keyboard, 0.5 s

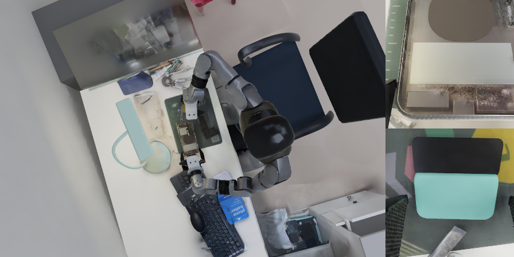R -7 1467 198, 1 100 -1, -100 1 -7, 54. L -8 1447 -24, -19 58 79, 97 -1 24, 71. Camera 1486, 0 100 5, 100 0 0

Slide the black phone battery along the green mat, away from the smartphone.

R> d5 r23 s9 k1 q2 L> r1 x16
